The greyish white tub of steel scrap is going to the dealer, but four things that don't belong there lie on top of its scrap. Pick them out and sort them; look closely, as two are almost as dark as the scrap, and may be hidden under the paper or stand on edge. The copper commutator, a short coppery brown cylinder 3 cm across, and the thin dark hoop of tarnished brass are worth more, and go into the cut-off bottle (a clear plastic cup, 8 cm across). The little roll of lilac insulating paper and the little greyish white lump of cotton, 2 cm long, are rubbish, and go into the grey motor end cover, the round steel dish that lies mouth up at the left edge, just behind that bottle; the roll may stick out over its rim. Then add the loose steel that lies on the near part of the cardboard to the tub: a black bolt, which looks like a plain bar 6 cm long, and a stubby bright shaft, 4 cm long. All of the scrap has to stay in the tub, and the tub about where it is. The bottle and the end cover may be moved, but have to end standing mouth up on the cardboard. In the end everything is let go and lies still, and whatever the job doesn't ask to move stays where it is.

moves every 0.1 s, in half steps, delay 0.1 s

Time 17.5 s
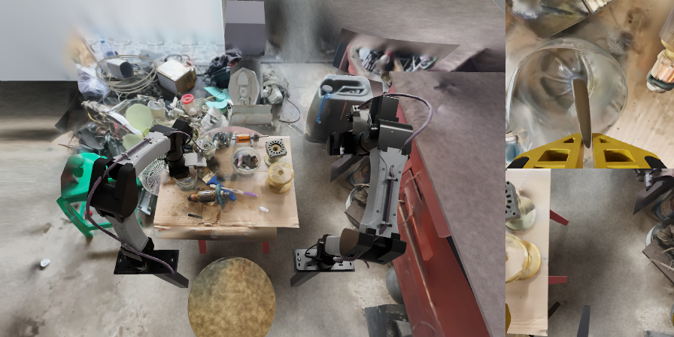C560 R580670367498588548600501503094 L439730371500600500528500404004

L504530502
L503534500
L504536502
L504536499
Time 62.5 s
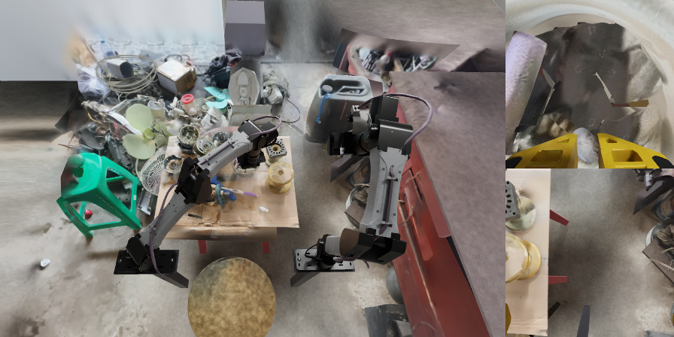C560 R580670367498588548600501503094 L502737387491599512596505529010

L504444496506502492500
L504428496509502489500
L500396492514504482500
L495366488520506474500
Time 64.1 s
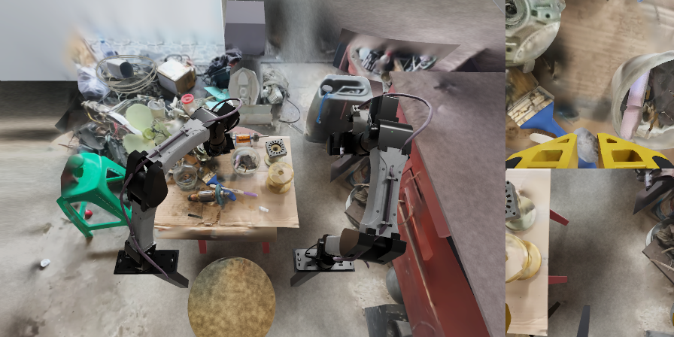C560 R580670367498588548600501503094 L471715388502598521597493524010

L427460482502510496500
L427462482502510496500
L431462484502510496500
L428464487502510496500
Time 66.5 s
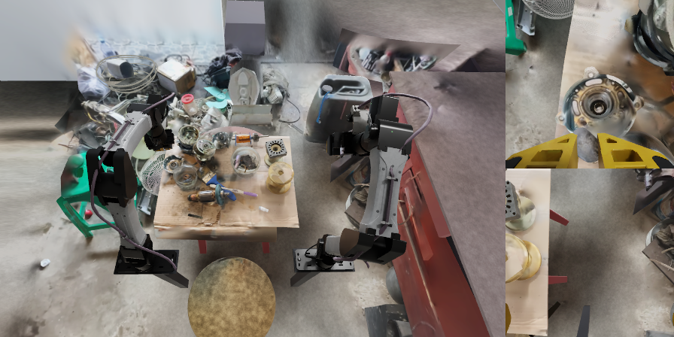C560 R580670367498588548600501503094 L420722396495599515598502521010

L516484494503504492500
L517484495503502492500
L517484495503502492500
L516482494503502492500
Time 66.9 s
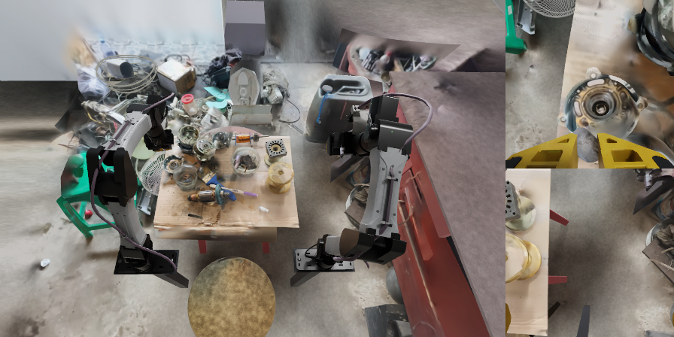C560 R580670367498588548600501503094 L420722396496599514598501520010

L514484495505502493500
L510484496504502496500
L507484496
L504484496
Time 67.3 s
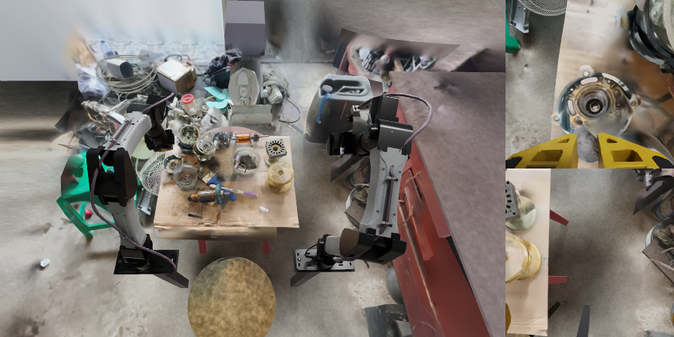C560 R580670367498588548600501503094 L421722395498599514598499520010

L503486497
L501490499
hold
hold
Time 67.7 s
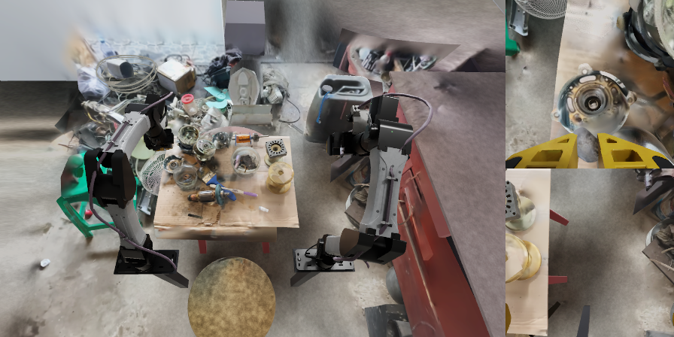C560 R580670367498588548600501503094 L421720395499599516598498520010

hold
L500528500
L501554501
L500570497
L500570494
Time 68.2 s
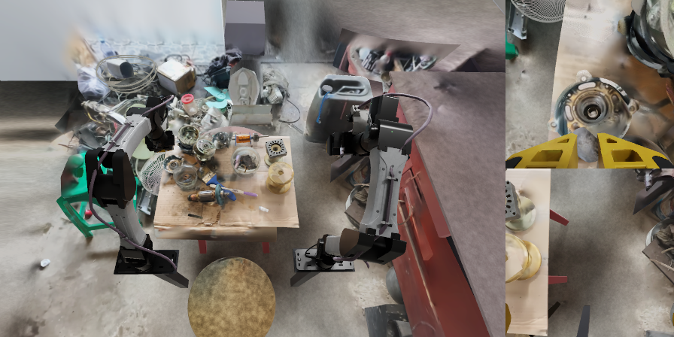C560 R580670367498588548600501503094 L421725396499598519598498520010

L500564494494500500500
L500548494493500501500
L502546496492500500500
L501550499493500501500
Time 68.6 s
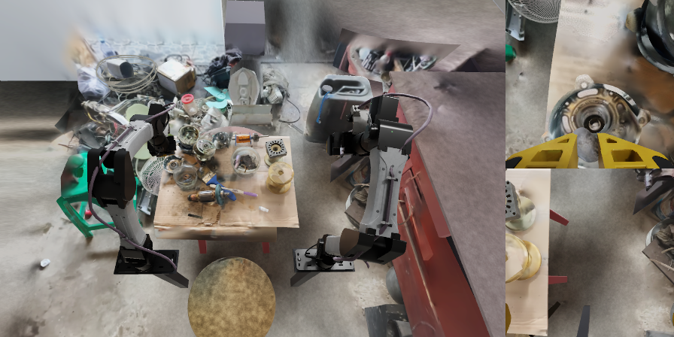C560 R580670367498588548600501503094 L421730396499598520598497520010

L502554496492500500500
L500554492489500499500
L502550493490500501500
L502548496490500501500
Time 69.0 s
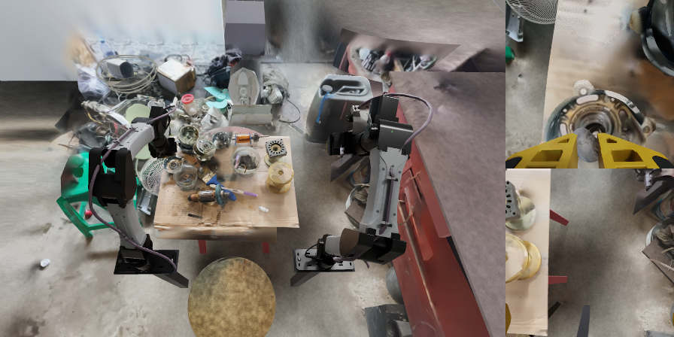C560 R580670367498588548600501503094 L421734396499598520598497520010

L500548494490500501500
L500550494490500501500
L502546493492500500500
L502540493492500500500
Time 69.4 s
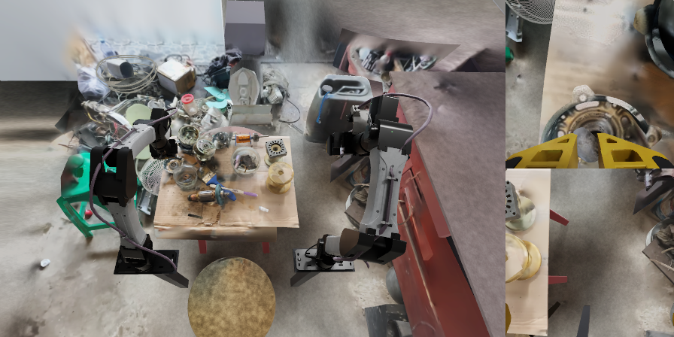C560 R580670367498588548600501503094 L421737396499598520598497520010

L502534493490500501500
L500530494490500501500
L502530496492500500500
L502522496494500500500
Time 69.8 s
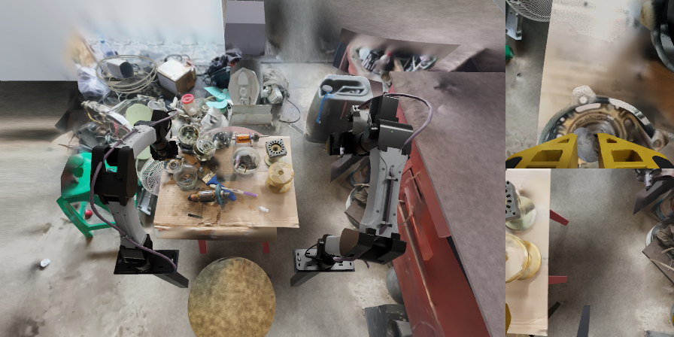C560 R580670367498588548600501503094 L421740395499599517598498520010

L501510499
hold
hold
L500502500500500500514
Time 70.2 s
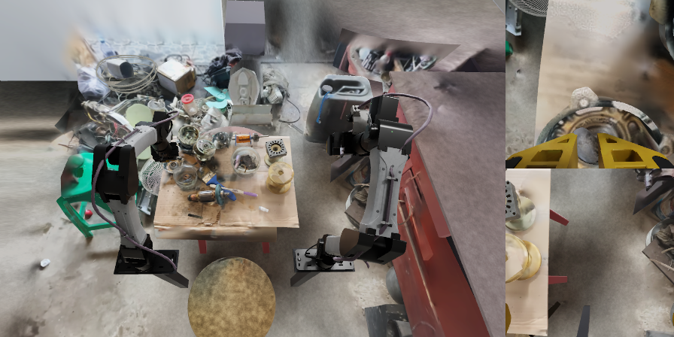C560 R580670367498588548600501503094 L421741395499599516598498520013

L500502500500500500511
L500502500500500500505
hold
hold
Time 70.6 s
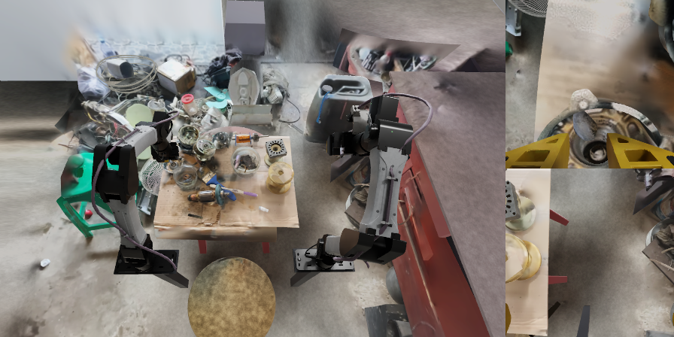C560 R580670367498588548600501503094 L421741395499599516598498520021

hold
L502466511503500500500
L502432526508500500500
L503408530513500499500
L504394534516500499500
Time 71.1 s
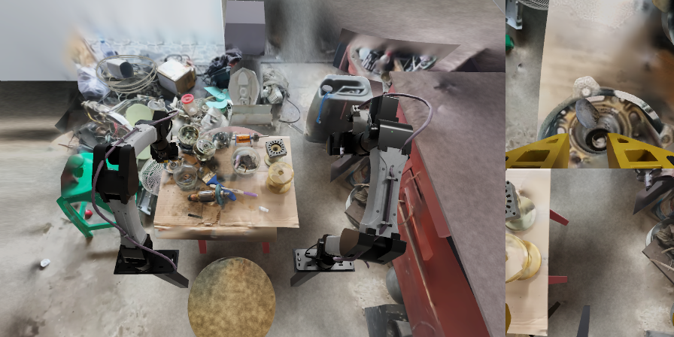C560 R580670367498588548600501503094 L421737395499599514598498520021

L502380514511500501500
L503364506511500501500
L522358504515504502511
L541362503517508506511
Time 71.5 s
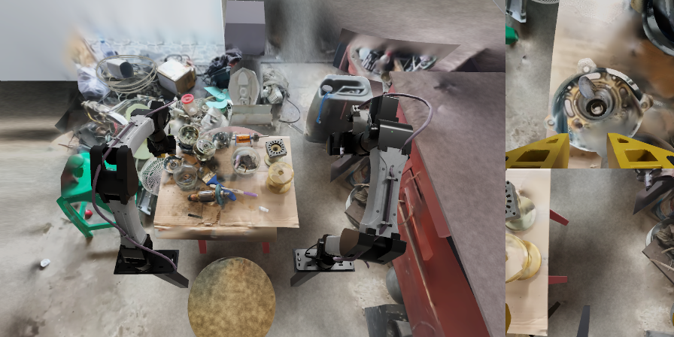C560 R580670367498588548600501503094 L422725393498600509598500519026

L564392502519516515506
L572420502521522524500
L545442502520516522500
L541450503521514524500
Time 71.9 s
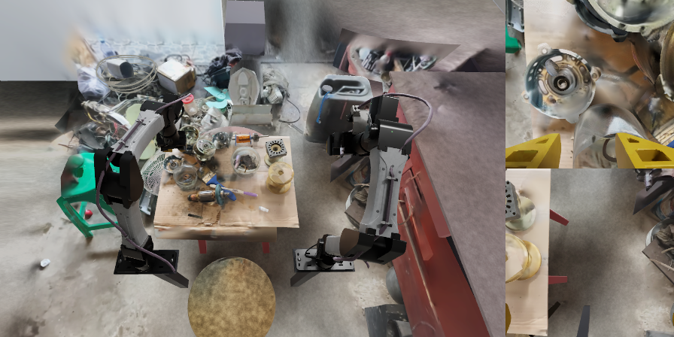C560 R580670367498588548600501503094 L436717391494599512600506505032

L544454504523514525500
L545456502521514524500
L555460501520516525500
L558464504521516527500
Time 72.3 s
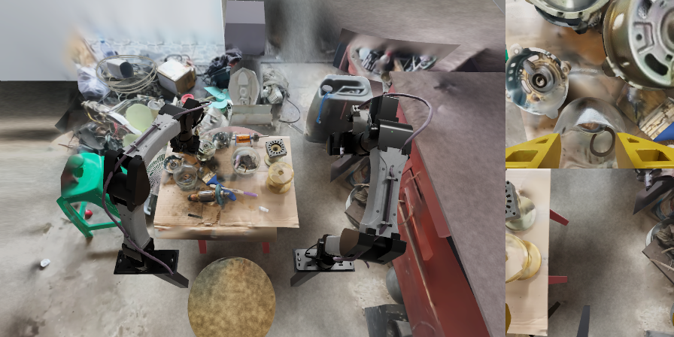C560 R580670367498588548600501503094 L446717389485597517598516494032

L552468507520514525500
L556478506519514526500
L558484507516516529500
L553482508516514526500
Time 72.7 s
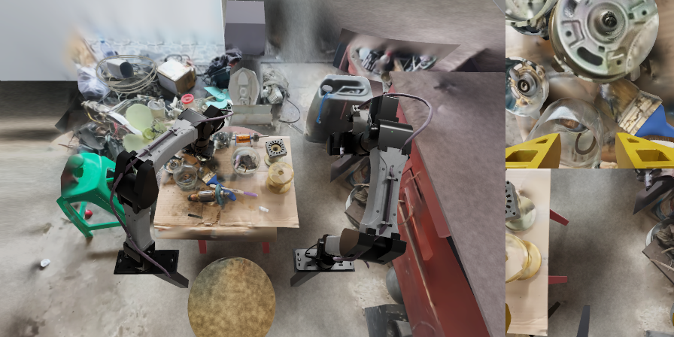C560 R580670367498588548600501503094 L458716387476594524594528482032

L558480510519516526500
L560476510520516525500
L556476511520516525500
L562480509519518526500
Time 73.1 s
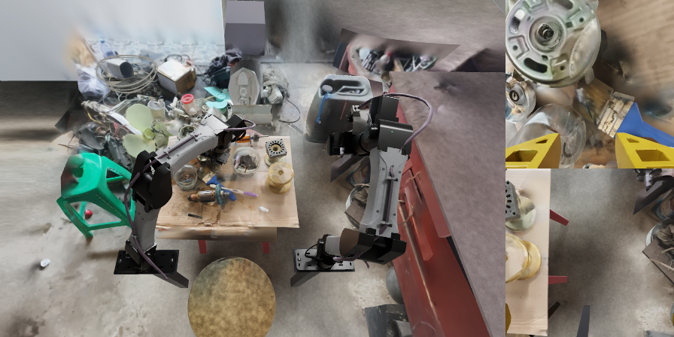C560 R580670367498588548600501503094 L470718385469590530587540472032

L565482509520520528500
L552480513520516522500
L553484511518510516500
L549482512515504511500
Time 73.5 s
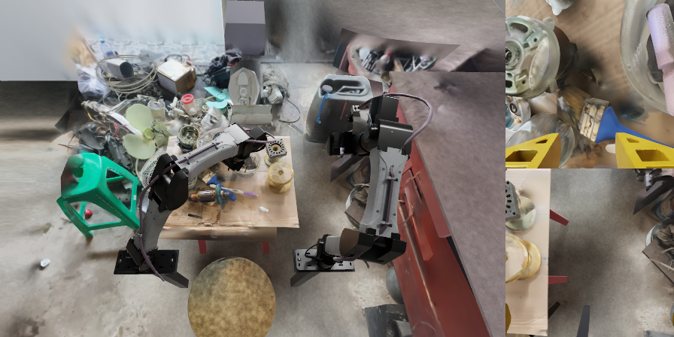C560 R580670367498588548600501503094 L481719383462585537578551463032

L549486515517500506500
L543488509515500505500
L536488510515498502500
L529486511516498499500
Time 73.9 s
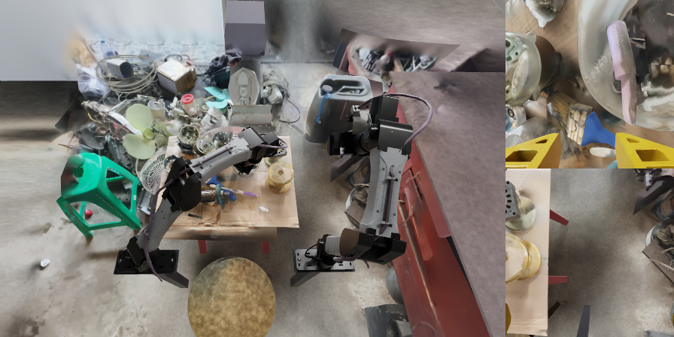C560 R580670367498588548600501503094 L489722382460583539575554462032

L522484512513498499500
L518484511511498501500
L518484511511498501500
L517486509511498501500
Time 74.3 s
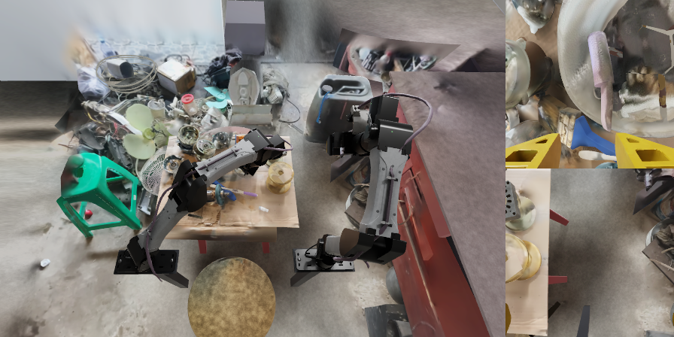C560 R580670367498588548600501503094 L492723382460583539575554463032

L517486509513498499500
L515484511511498498500
L508482512510498499500
L504480513511498501500
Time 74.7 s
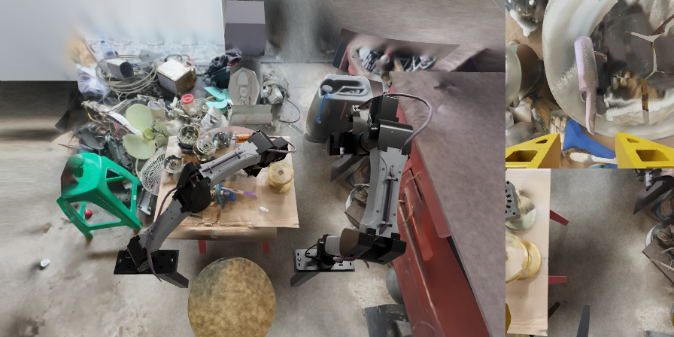C560 R580670367498588548600501503094 L494724382460583540576554463032

L502480511511498501500
L499480511511498501500
L501480510508498500500
L499480511510498502500
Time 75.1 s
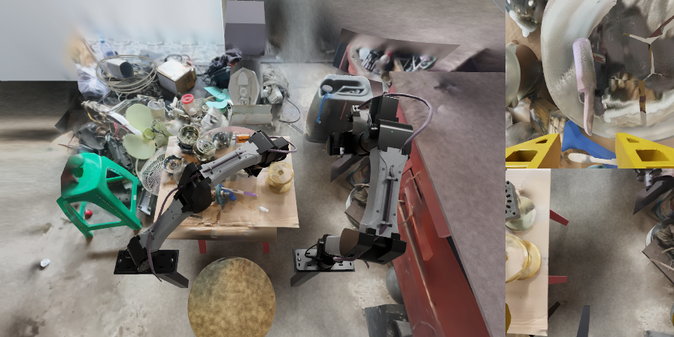C560 R580670367498588548600501503094 L495723382460582540576554464032

L501482510508500500500
L498490507506500500500
L498494504
L497494500
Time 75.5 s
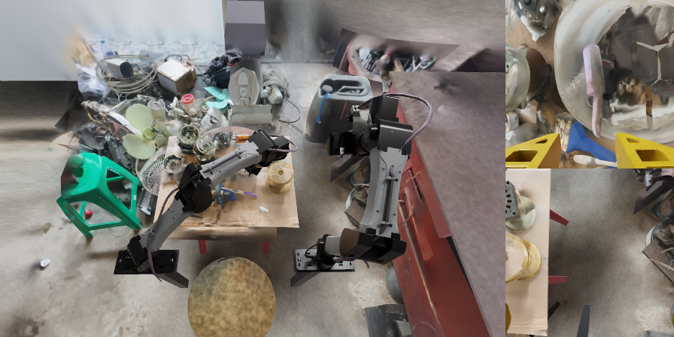C560 R580670367498588548600501503094 L495722383459581542575556466032

L499496499
hold
hold
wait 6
L500496500
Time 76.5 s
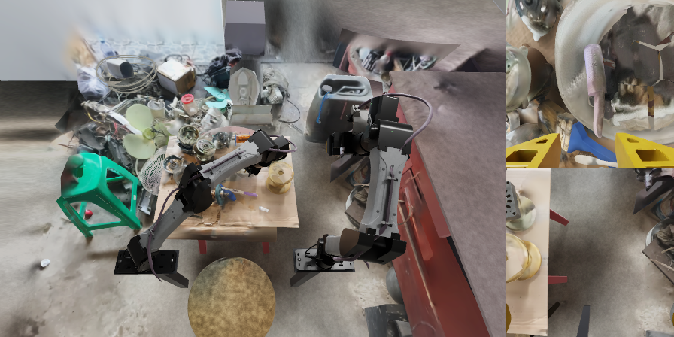C560 R580670367498588548600501503094 L494722383459581542575556466032

L500494500
L500494500
L493516495494502503485
L486532491490506507485
L482540489488508508492
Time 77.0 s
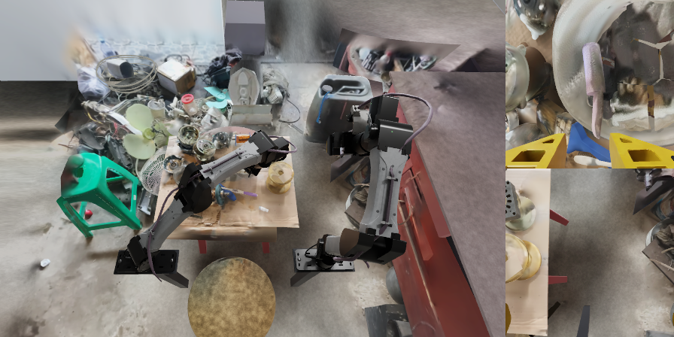C560 R580670367498588548600501503094 L493725383458580542574557465018

L483534499490506504500
L485522508494504500500
L489512512
L487506515
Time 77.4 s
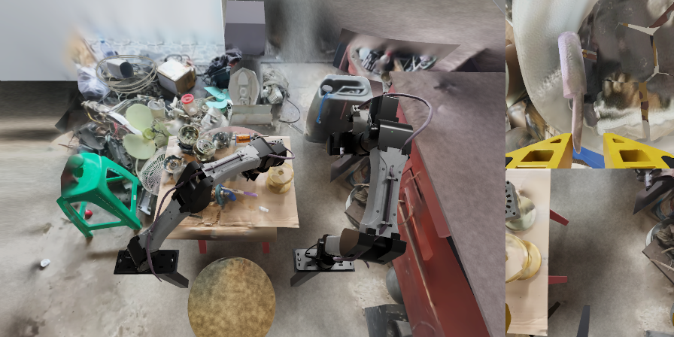C560 R580670367498588548600501503094 L492731382458581541572558461017

L484506518
L484508518497498497500
L486508518
L485508516497498497500
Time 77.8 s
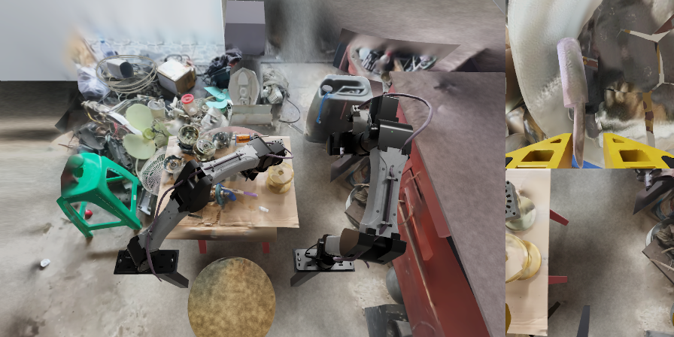C560 R580670367498588548600501503094 L492732384458581541572557461017

L487508515
L487510512499500499500
L488508511
L487508509
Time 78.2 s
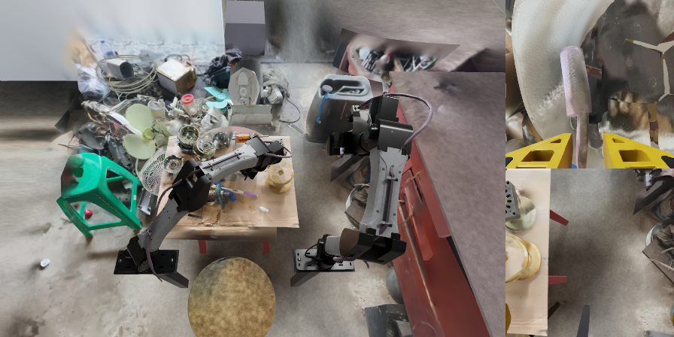C560 R580670367498588548600501503094 L492732385460581543573556461017

L487508509496498501494
L487508509496498501494
L487508509
L488508508
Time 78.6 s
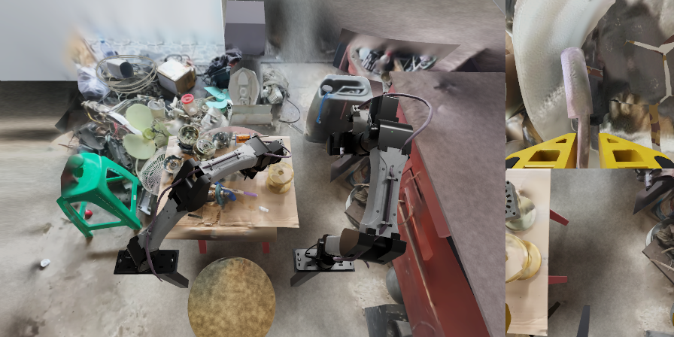C560 R580670367498588548600501503094 L491732385460581542573556461012

L491508505
L496508501
L499506499497500500489
L499506499499500501489
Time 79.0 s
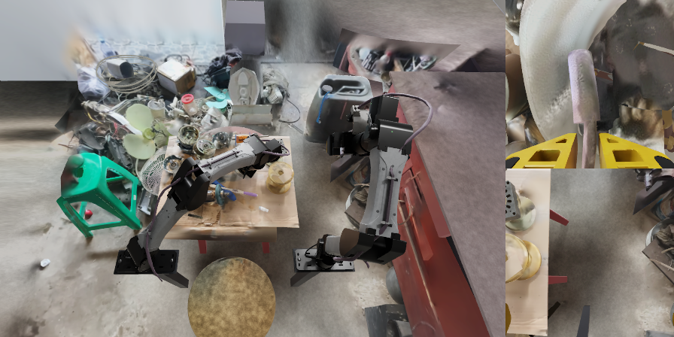C560 R580670367498588548600501503094 L490732386460582541574555461006

L499504501500500503495
L499504501
L499504501
L500504503
L499504501
hold
L499504501
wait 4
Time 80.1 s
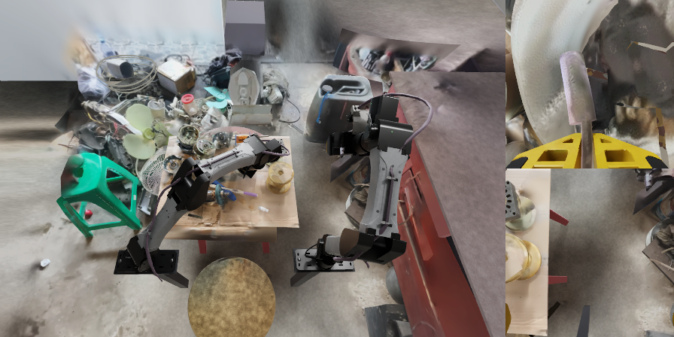C560 R580670367498588548600501503094 L490732386460582541573556461005

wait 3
L504496499501500499497
L507488496502502496497
L510476496503502494497
L512466495505502493497
L514448495509504489497
L520432495511504485497
L515398489514504482497
L511364488518502481497
L492332485524502476497
L481320488527504470497
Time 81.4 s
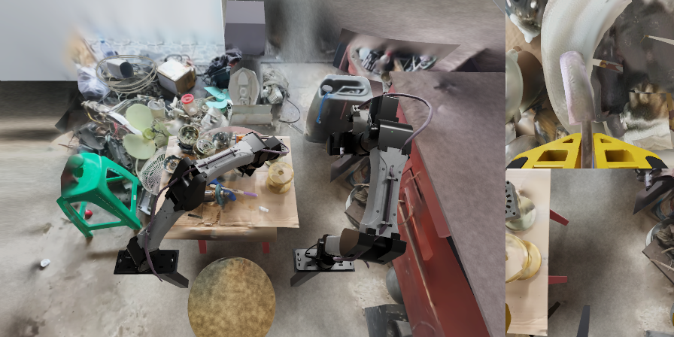C560 R580670367498588548600501503094 L489723385462582544575555463005

L482360486521504476497
L467404484505516476497
L447446483491528478497
L422468476478536479497
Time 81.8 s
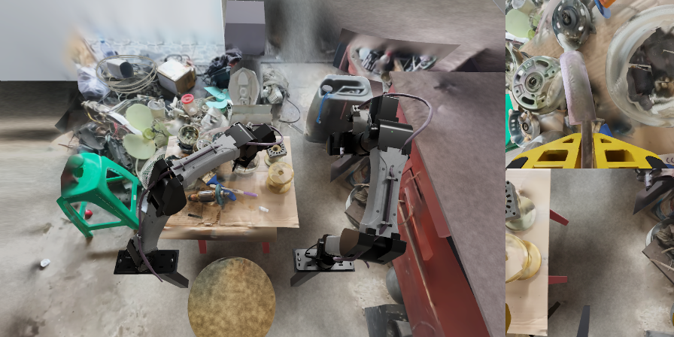C560 R580670367498588548600501503094 L482708385475583550579547461005

L416466476477540475497
L440468473481538476497
L448480469481540476497
L449490468481544474497
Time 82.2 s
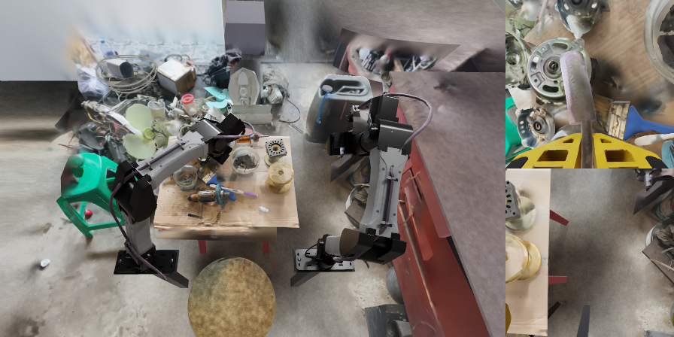C560 R580670367498588548600501503094 L470705384488588546578537450005

L451490469481540474497
L449482471483542472497
L452480471483546469497
L460482471487542471497
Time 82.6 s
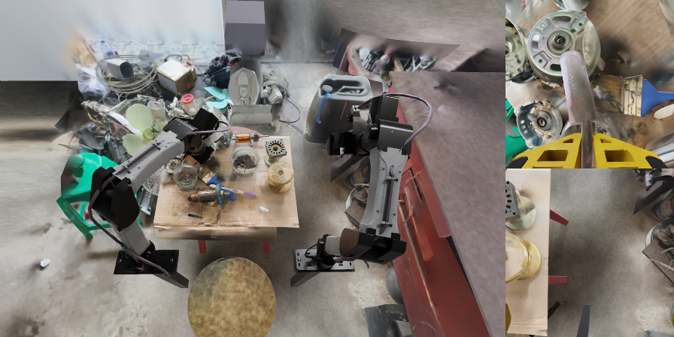C560 R580670367498588548600501503094 L456707383500593536573524437005

L459484472487544468497
L458486471486548467497
L465484473489544470497
L467488479494542470497
